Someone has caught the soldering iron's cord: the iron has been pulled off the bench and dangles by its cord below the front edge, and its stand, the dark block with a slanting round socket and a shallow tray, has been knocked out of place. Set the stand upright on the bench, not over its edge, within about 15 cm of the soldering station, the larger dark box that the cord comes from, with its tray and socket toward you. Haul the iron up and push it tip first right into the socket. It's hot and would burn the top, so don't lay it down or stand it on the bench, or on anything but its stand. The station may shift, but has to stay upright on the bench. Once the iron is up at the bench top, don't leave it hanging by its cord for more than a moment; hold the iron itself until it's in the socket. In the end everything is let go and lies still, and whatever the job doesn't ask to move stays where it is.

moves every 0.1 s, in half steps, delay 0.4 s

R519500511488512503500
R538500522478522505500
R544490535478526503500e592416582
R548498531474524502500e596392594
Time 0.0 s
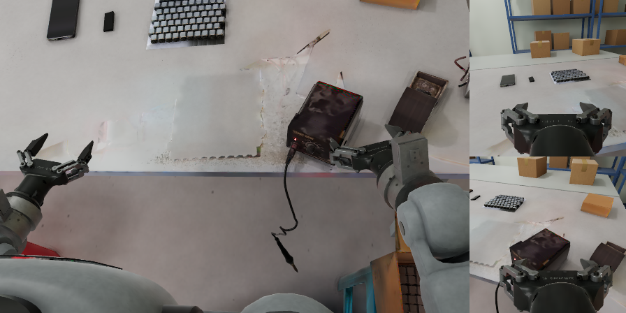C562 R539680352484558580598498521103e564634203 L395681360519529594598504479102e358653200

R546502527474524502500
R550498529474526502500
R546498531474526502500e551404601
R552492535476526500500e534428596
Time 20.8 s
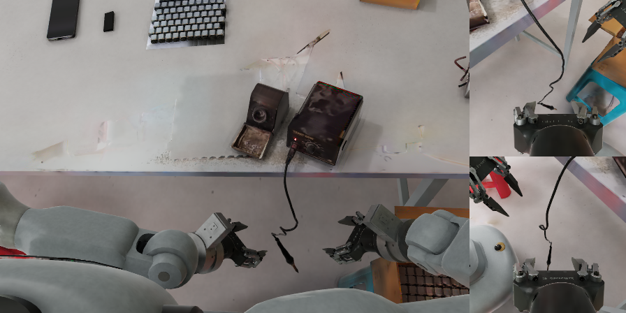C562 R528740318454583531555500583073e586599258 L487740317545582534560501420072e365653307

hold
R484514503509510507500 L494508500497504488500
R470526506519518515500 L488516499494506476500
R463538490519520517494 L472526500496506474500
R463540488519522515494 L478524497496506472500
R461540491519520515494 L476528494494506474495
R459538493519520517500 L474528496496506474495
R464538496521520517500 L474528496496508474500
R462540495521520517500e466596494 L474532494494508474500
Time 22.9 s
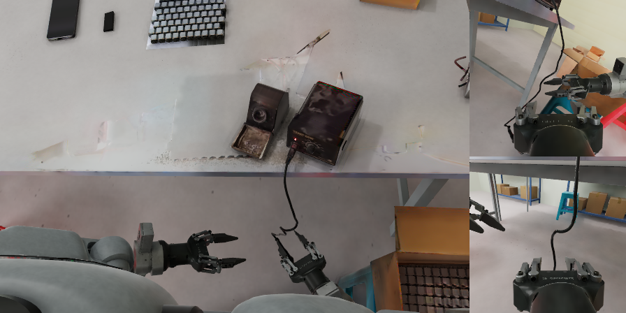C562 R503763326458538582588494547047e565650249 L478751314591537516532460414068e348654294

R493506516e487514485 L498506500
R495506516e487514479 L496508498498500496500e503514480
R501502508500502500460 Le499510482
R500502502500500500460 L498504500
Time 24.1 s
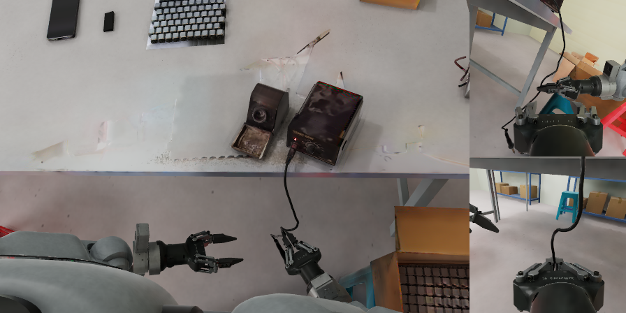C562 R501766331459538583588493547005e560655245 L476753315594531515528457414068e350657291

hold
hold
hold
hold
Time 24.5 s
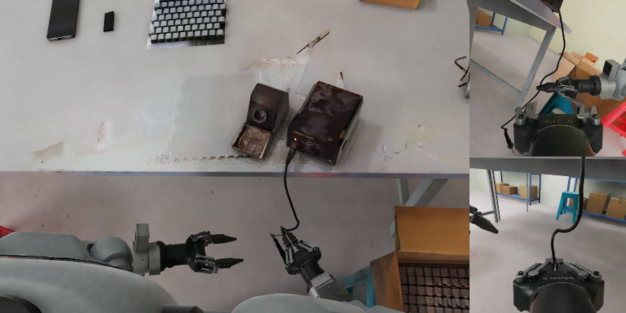C562 R501766332459538583588493547005e560655245 L476753315594531515528457414068e350657291

hold
hold
hold
hold
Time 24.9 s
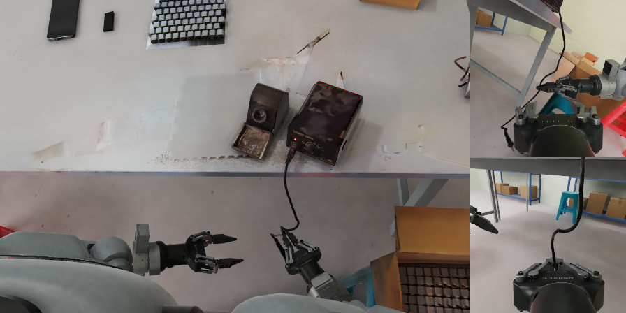C562 R501766332459538583588493547005e560654245 L476753315594531515528457414068e350657291

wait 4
R497458480
R495416460
R492392446502500502496
R487388449e553426446
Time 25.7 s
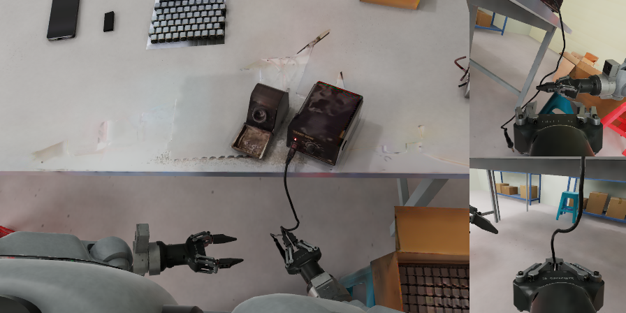C562 R501766332459538583588493547005e561653244 L476753315594531515528457414068e350657291

R487386459e547422449
R492382470
R493378482
R491378485
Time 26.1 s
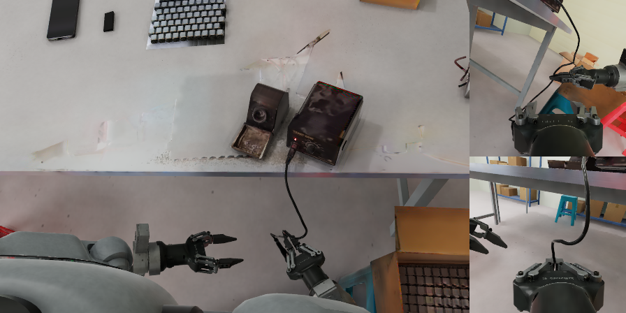C562 R502750325459538583588492547005e570642240 L476753315594531515528457414068e350657291

R491378493
R492378495
R494376498e526402500
R494378498e520398507
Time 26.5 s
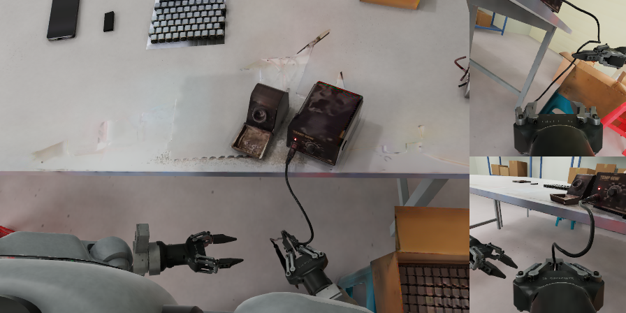C562 R501728319460538583588492547005e580626234 L476753315594531515528457414068e350657291

R494380498
R494380498
R494426498
R494472498
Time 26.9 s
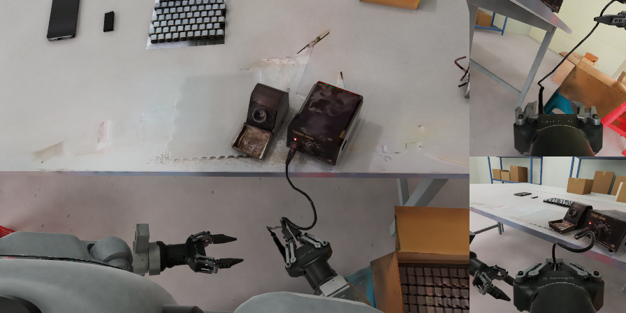C562 R501704319459538583588492547005e586606235 L476753315594531515528457414068e350657291

hold
hold
hold
hold
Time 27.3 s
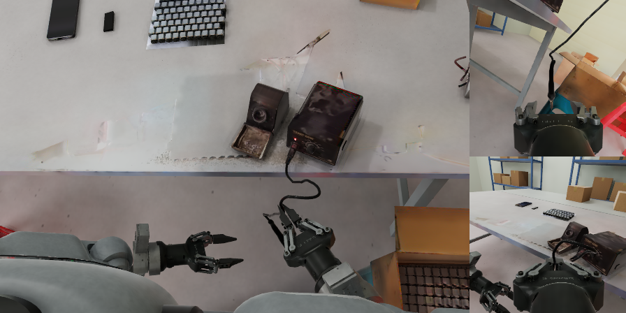C562 R500686318459538583588492547005e587589238 L476753315594531515528457414068e350657291

hold
hold
hold
hold
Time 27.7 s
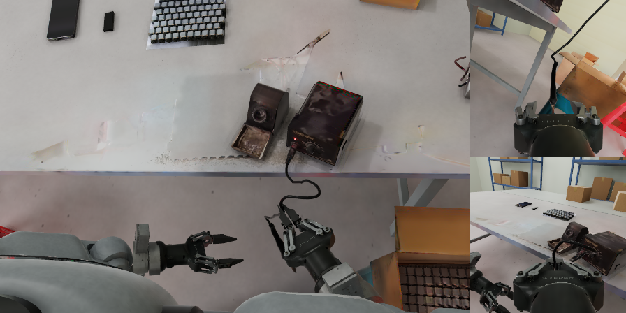C562 R500686318459538583588492547005e587589238 L476753315594531515528457414068e350657291

hold
hold
hold
hold
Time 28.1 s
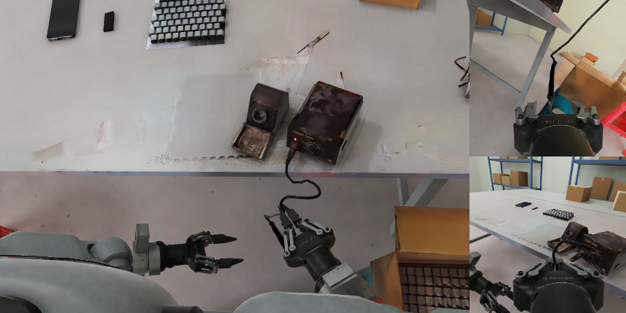C562 R500686318459538583588493547005e587589238 L476753315594531515528457414068e350657291

hold
hold
hold
hold
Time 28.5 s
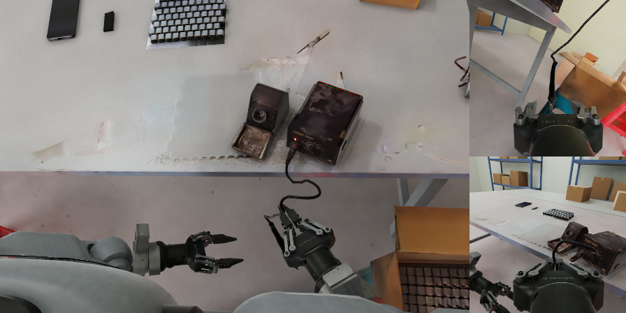C562 R500686318459538583588493547005e587589238 L476753315594531515528457414068e350657291

hold
hold
hold
hold
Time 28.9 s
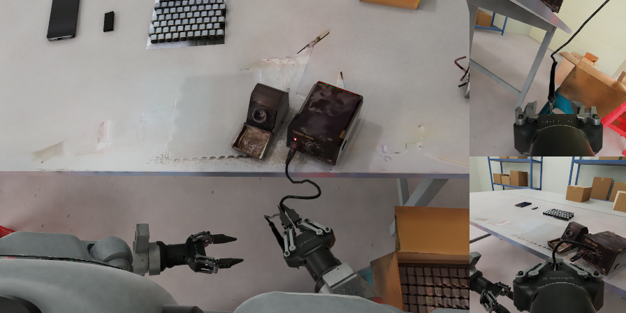C562 R500686318459538583588493547005e587589238 L476753315594531515528457414068e350657291

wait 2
L528504506502500500494
L557510512506500502494
L573510517506500502495
L541508515
L537510520504500500494e534518494
L547516519504500502494e546524491
L557512514
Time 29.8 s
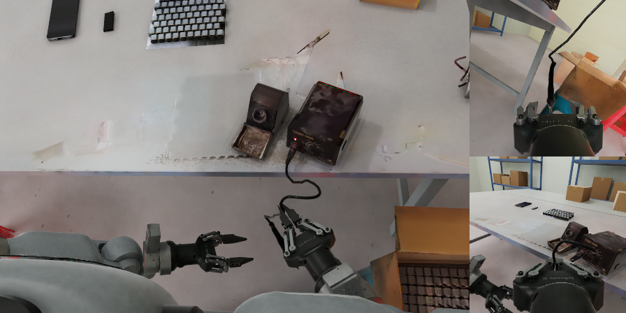C562 R500686318459538583588493547005e587589238 L484754315594531515527459413063e355660291

L535512512
L523516513502498502491
L523514509502500502491
L524508506500500500493
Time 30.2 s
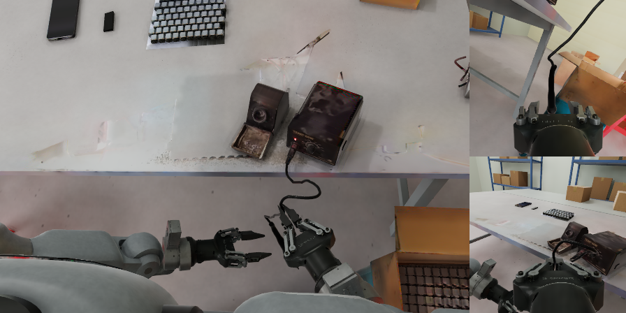C562 R500686318459538583588493547005e587589238 L495756318594531515527461412058e364663291

L516508507
L513508507
L512508503
L512506503
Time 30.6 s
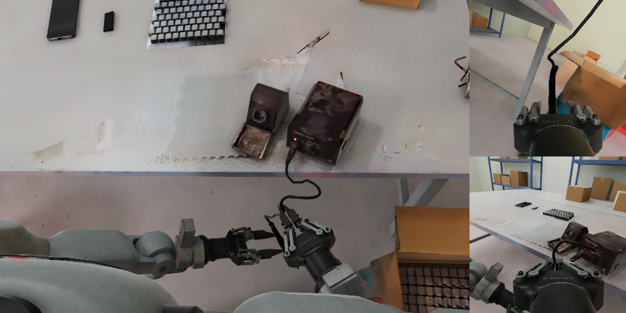C562 R500686318459538583588493547005e587589238 L501758319594531515527462412049e371666291

L512506503
L512506505
L508504503
L502502502500500500460e499506490
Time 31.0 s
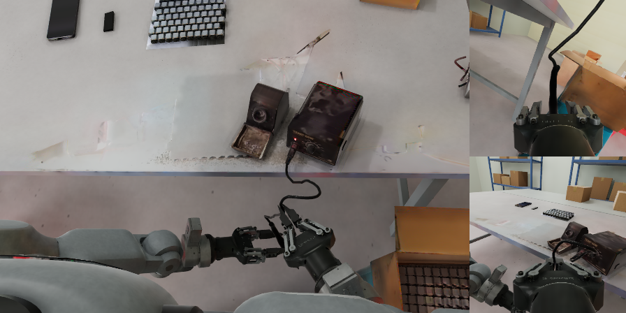C562 R500686318459538583588493547005e587589238 L504759320594531515527462412048e375667291

L498500500500500500460e495504490
L498500502500498500462
L498500502500498500482
L496500502500500500482
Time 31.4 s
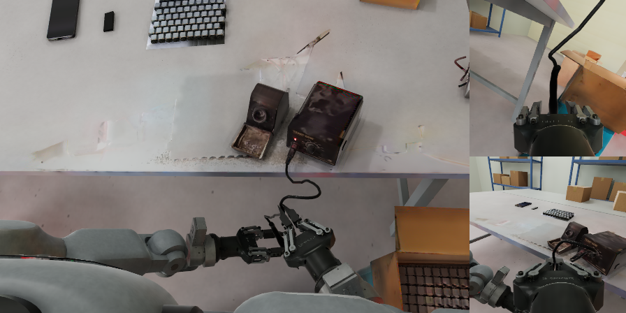C562 R500686318459538583588493547005e587589238 L506760320594531515527462412043e377667291

L496500500500500500482
L498500500
hold
hold
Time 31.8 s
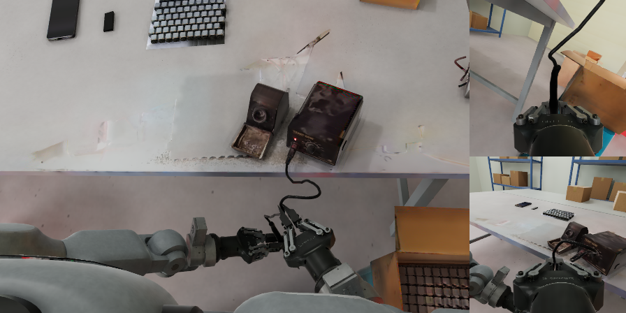C562 R500686318459538583588493547005e587589238 L506760320594531516527462412019e377668290

hold
R500500500500500502518
R500500500500500502518
R500502500500500500514
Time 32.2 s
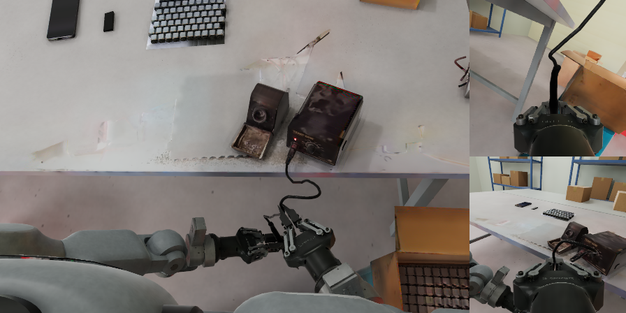C562 R500686318459538583588493547005e587589238 L506760320594531516527462412019e377668290

R502502500500500500505
hold
hold
hold
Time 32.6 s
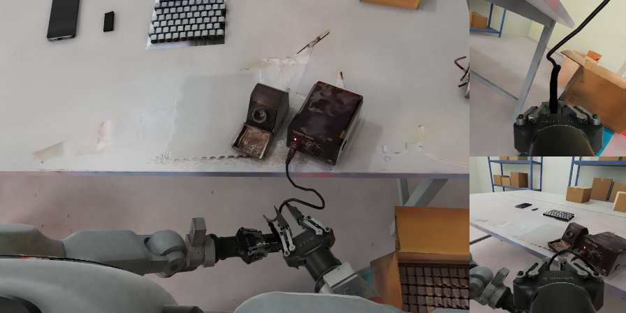C562 R500686318459537583588493547019e587589238 L506760320594531516527462412019e377668290

R512490475
R525478450
R523482448
R521482449
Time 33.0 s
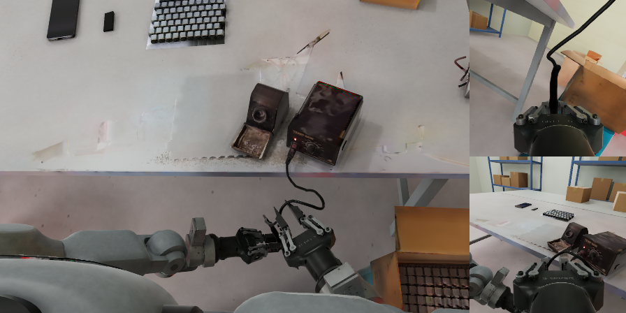C562 R500686318459537583588493547021e587588238 L506760320594531516527462412019e377668290

R523478448
R525482450
R514492471
R511492477
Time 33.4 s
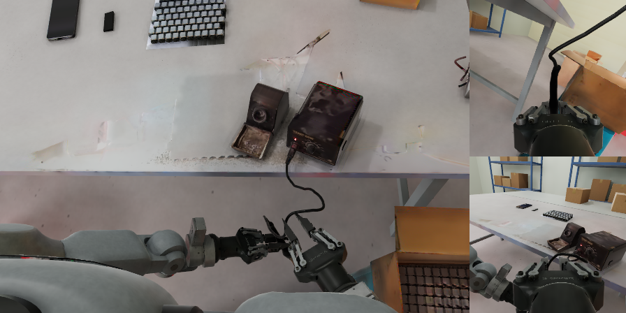C562 R504682311459536583588493547021e587581241 L506760320594531516527462412019e377668290

R511488477
R513490477
R509492481
R507494484
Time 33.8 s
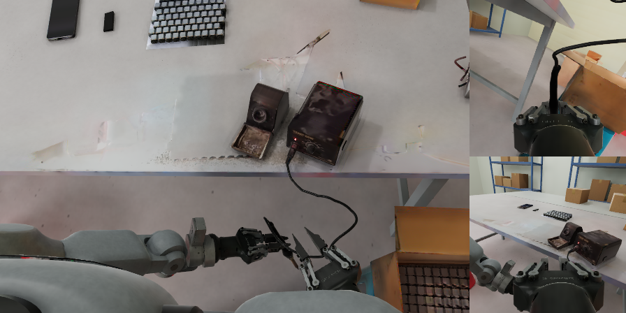C562 R508679303458537583588493547021e586574244 L506760320594531516527462412019e377668290

R507494486
R507494487
R507492489
R505492490
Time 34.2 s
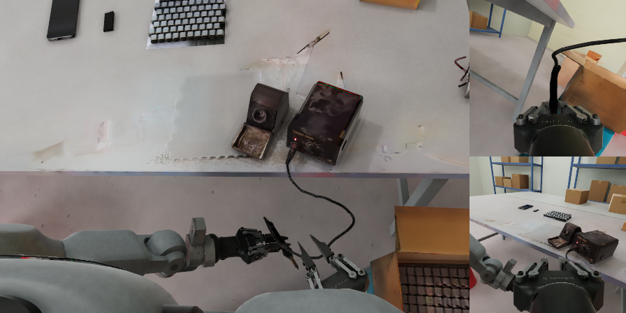C562 R510677299458537583588493547021e585571244 L506760320594531516527462412019e377668290

R504492496
R504494502
R504496506
R502498504
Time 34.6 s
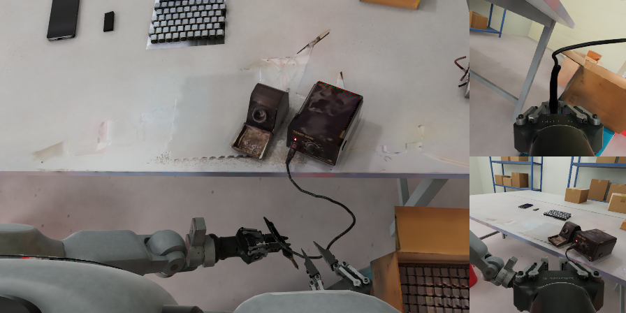C562 R511677296459538583588493547021e585569241 L506760320594531516527462412019e377668290

R502498502e501498510
Re501498514
Re501498512
Re501498512
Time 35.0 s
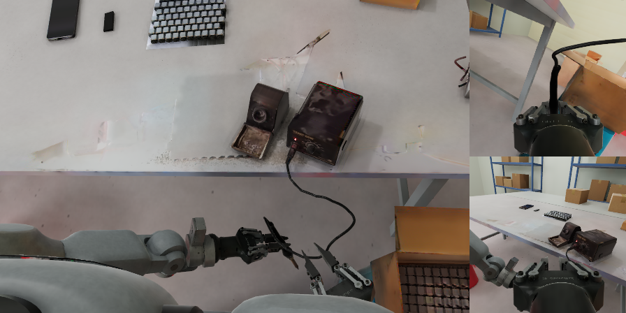C562 R511676295458537583588493547021e584568235 L506760320594531516527462412019e377668290

R503498510498498500500 L488474497506504500490
R505498518498496500500 L475446492512508499490
R508492524500496500500 L471430490516510497490
R503494516 L489446489510508495490
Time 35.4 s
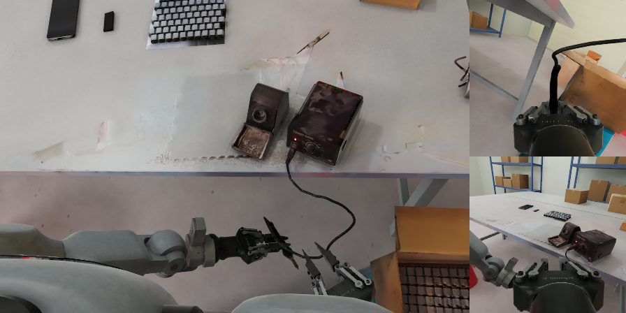C562 R512676295459537583588493547021e584568235 L506760320594531516527462412019e377668290

R505496516500498498500 L489446487510508495490
R505498518498496500500 L479440487514510497490
R506494524498494500500 L471430490516510497490
R505496516 L487450489510508497490e462484497
